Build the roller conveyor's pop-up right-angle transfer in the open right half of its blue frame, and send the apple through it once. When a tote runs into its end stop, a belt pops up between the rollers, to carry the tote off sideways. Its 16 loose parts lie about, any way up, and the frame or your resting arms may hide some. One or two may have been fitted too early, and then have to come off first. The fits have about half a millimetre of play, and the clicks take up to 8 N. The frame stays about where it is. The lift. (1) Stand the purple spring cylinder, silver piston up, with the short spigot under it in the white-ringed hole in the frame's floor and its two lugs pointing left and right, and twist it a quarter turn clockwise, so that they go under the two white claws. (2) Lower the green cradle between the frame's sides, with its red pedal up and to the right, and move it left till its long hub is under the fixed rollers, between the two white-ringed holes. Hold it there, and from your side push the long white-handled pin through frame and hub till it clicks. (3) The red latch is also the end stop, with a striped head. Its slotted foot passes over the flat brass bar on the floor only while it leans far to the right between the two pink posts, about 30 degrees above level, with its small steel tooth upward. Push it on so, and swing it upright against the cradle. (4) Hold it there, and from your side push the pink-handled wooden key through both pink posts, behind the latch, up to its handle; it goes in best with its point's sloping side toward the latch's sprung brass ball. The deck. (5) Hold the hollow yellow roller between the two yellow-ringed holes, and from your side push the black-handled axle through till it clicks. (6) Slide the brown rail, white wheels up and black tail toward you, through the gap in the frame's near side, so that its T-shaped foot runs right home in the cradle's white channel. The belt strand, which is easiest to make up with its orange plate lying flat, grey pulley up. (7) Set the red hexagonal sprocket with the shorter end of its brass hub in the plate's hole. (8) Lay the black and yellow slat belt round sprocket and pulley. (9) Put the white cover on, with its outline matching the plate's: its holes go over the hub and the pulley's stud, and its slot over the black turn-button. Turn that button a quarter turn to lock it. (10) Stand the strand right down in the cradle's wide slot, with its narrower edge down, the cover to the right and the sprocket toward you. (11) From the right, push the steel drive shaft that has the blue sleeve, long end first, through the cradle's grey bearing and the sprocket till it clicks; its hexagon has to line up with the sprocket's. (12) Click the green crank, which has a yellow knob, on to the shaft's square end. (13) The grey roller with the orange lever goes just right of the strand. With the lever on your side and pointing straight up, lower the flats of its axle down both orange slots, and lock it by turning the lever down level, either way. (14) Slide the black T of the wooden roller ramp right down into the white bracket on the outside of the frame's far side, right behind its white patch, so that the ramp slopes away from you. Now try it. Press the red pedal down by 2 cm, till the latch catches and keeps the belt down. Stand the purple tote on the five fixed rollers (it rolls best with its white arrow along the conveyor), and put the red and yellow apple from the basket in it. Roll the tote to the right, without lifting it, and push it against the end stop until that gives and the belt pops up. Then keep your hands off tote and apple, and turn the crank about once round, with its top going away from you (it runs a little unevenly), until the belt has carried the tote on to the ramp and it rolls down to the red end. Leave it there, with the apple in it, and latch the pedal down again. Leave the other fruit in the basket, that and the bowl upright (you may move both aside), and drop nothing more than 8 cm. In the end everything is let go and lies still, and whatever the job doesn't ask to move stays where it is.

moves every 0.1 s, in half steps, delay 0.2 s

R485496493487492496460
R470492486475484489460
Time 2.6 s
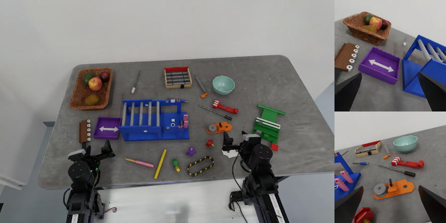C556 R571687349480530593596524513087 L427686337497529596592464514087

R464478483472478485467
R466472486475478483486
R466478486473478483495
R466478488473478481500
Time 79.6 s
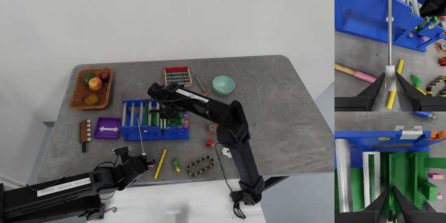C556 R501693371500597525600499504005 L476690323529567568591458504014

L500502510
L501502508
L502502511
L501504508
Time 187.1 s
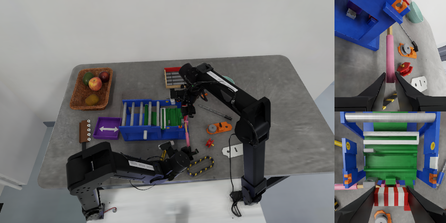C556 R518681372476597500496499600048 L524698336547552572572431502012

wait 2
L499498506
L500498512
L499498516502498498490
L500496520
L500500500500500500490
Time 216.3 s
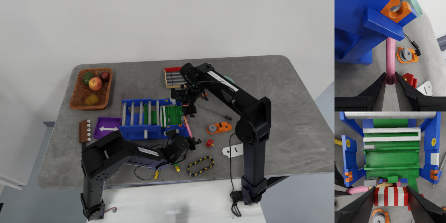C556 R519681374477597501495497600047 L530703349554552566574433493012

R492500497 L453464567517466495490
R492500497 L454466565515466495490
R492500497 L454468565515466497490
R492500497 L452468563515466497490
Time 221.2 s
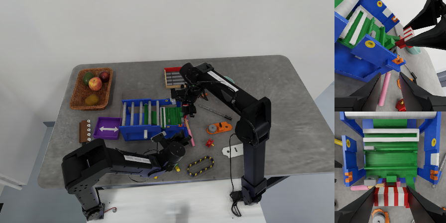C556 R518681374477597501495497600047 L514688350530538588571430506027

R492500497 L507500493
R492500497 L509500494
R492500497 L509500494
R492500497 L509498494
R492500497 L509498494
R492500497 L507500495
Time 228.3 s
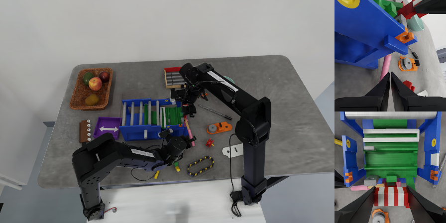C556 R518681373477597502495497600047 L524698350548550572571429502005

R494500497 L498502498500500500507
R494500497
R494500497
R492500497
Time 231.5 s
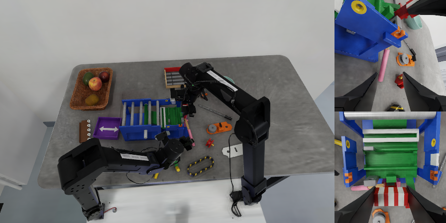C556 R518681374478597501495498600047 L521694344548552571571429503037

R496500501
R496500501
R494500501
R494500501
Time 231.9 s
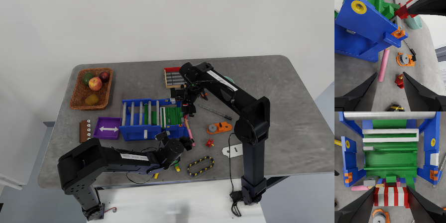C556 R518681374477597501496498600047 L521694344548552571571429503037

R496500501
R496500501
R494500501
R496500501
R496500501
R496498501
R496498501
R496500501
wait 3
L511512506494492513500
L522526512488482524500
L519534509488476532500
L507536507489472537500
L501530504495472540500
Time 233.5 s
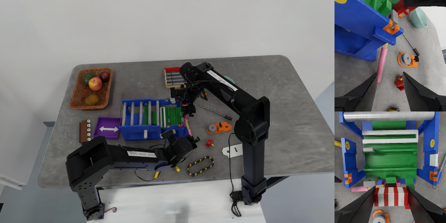C556 R518681374477597500496499600047 L525696346540558571576436510037

L498524502499472540500
L494522497504474543500
L492520497506476544500
L491520494513480543500
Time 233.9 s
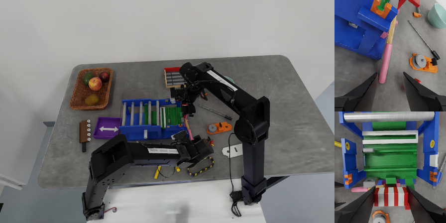C556 R518681374476597500496499600047 L529701346515567573586455524037

L491520492517482544500
L494518491519486540500
L493514493520490536500
L495508495517492529500
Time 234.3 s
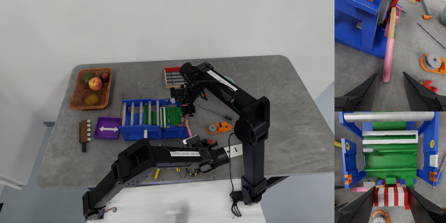C556 R518681374476597500496499600047 L531705345491562578592475531037

L496504497516496525500
L497502495516498523500
L499502496516500521500
L499504494516500521500
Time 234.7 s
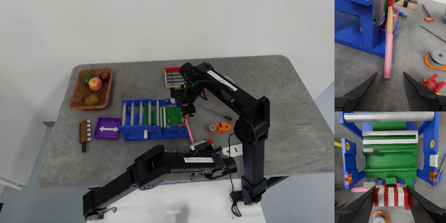C556 R518681374476597500496499600047 L532707344479553582594486533037

L496502497513500517500
L492498501508500512500
L493496503505500507500
L495496503503500505500
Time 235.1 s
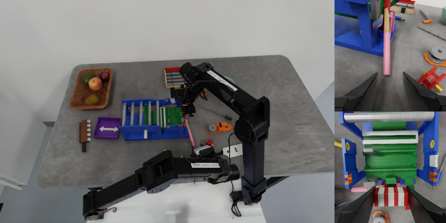C556 R518681374476597500496499600047 L533708342475545586595492531037

L493498503503500505500
L493498503503500507500
L493500503
L496500501
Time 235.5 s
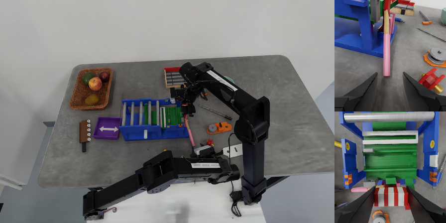C556 R518681374476597500496499600047 L533707343475544586595493531037

hold
hold
L492508513502498502500
L486514522503496507500
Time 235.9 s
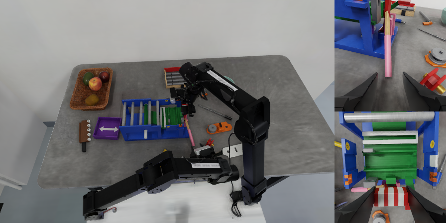C556 R518681374476597500496499600047 L532707343474542587595494531037

L489514518501496506500
L491510515
L495504515
L497506518
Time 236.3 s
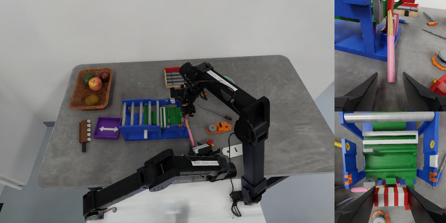C556 R518681374476597500496499600047 L530710346471541587594496533037

L497504518
L498502514
L498502512
L498502514
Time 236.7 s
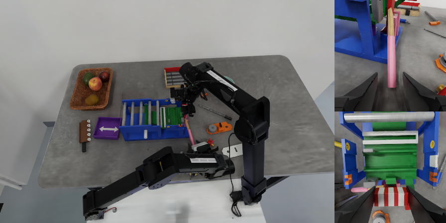C556 R518681374476597500496499600047 L529711349470541586594497534037

L498504514
L498502510
L501498504
L502496500
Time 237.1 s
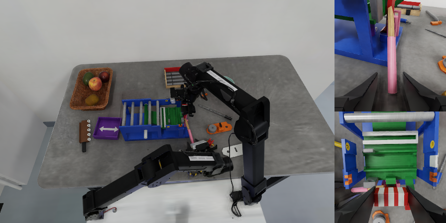C556 R518681374476597500496499600047 L528712351471541586594497534037

L502496498
L502496498
L502496500
hold
hold
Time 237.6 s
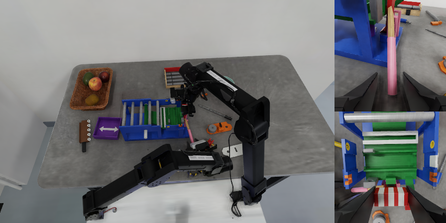C556 R518681374476597500496499600047 L528712352471541586594497534037

hold
hold
L500500498500500500464
L500500498500500500464
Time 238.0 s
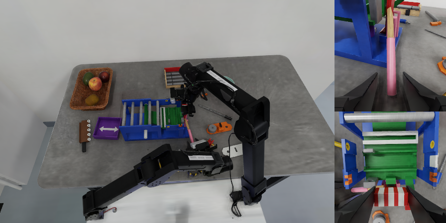C556 R517681374476597500496499600047 L528712352471541586594497533037

L500500500500500500478
L500500500500500500489
L500500500500500500489
L500500500500500500489
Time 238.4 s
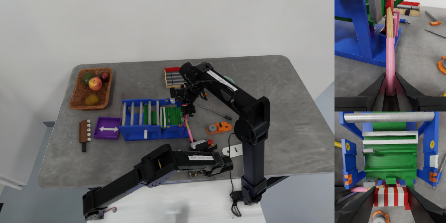C556 R517681374476597500496499600047 L528712351471541586594497533012

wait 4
L501486482
L502472464
L514462480
L525460509
L513470517488500498490
L497484506475502502490
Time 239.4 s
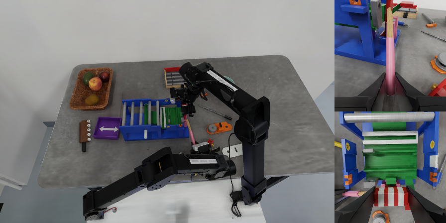C556 R517681374476597500496499600047 L531706348472541587595496532012

L494488487462506499490
L494486479458510498490
L494488475458514498490
L497490473458516496490
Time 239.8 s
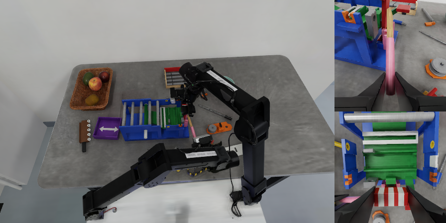C556 R517681374476597500496499600047 L531701348474553581595500531012

L499488469459518493490
L502486468461520491490
L504486464463522491490
L505488462463524489490
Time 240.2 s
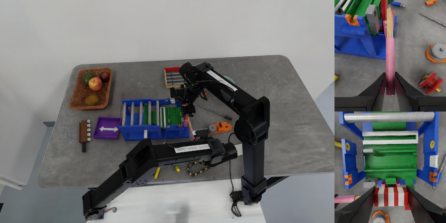C556 R517681374476597500496499600047 L530698344481570569597504523012

L504516468469520490490
L506536479477516492490
L508536487487510494490
L497516493493506495490
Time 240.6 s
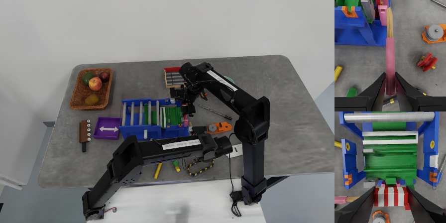C556 R517681374476597500496499600047 L529697337493585553600502509012

L488500498497502493490
L482498499
L488500498
L495500503
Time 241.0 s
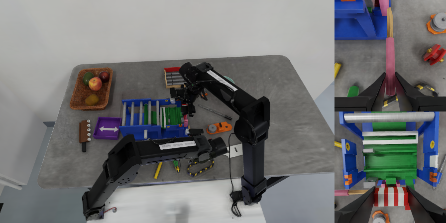C556 R517681374476597500496499600047 L526700335496587550600502506012

L498500510
L498500514
L498500514
L500500510
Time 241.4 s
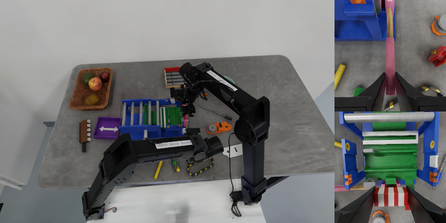C556 R517681374476597500496499600047 L524700336496587550600501506012

L503500505
L506502501
L506502499
L506500499
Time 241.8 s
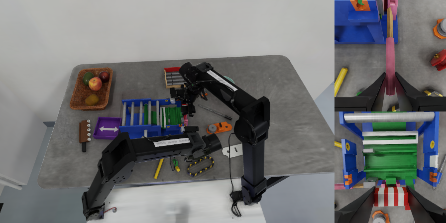C556 R517681374476597500496499600047 L523700338496587550600501506012

L506500499
L506500499
L506500501
hold
hold
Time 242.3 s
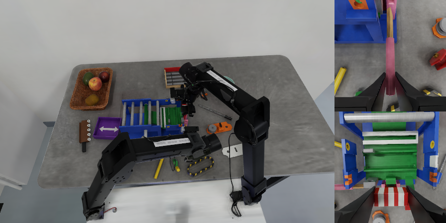C556 R517681374476597500496499600047 L523700338497587549600500506012

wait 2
L502500476
L505500452
L516500466
L522500500
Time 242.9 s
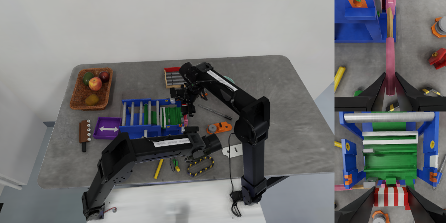C556 R517681374476597500496499600047 L524700336498587549600500505012

L519474509506500501490
L511450496508504501490
L504432480510508502490
L497428473510510502490
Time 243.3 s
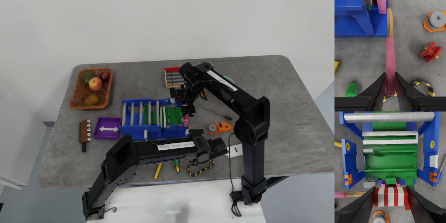C556 R517681374476597500496499600047 L528698333499587549600499504012

L491430470512510502490
L489430470512508502490
L486420465512510500490
L480412462514512501490
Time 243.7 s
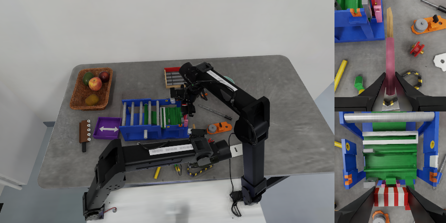C556 R517681374476597500496499600047 L529685328503584554600498498012

L478416466512510500490
L477426469512510500490
L469420468512512500490
L466408465514514499490
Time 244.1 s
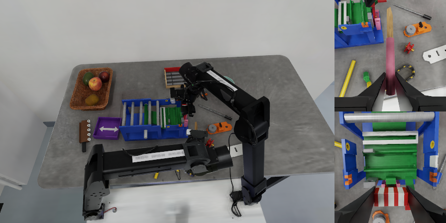C556 R517681374476597500496499600047 L526670321509581558599496490012

L455396466515518497490
L449392468515522495490
L443392478514528492490
L443394488514532490490
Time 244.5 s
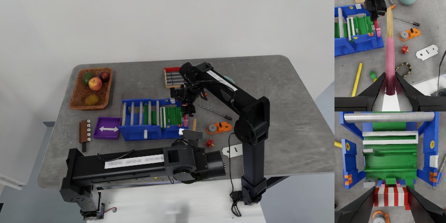C556 R517681374476597500496499600047 L520652314518576562598493479012

L455408502514536490490
L470422511514540490490
L482432519518540489490
L490432523523538488490
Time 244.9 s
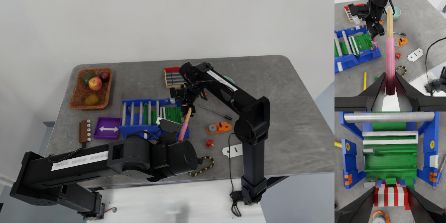C556 R517681374476597500496499600047 L510632312537569562591487460012

L494432523529536487490
L496432524533534488490
L494430521535530488490
L494428521539526489490
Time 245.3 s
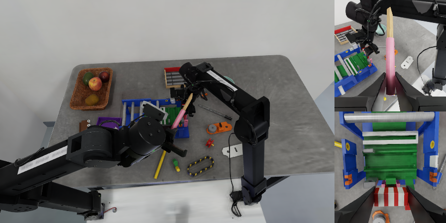C556 R517681374476597500496499600047 L506620317556556561579488439012

L491430519541524489490
L489430518542522491490
L485428514544518492490
L484430511544516492490
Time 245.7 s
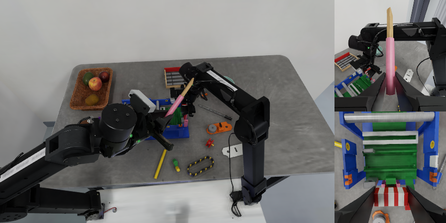C556 R517681374476597500496499600047 L504608322568538563568499427012

L482432509546512494490
L480432509546510494490
L477434504545508496490
L476434500547508496490
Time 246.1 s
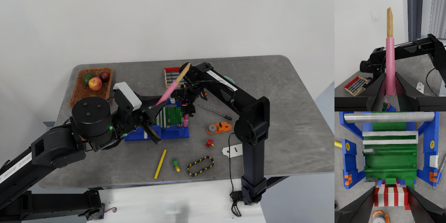C556 R517681374476597500496499600047 L500596325573518565563517424012

L474438497547506498490
L474440497547502498490
L472444495547500500490
L473446493546498502490
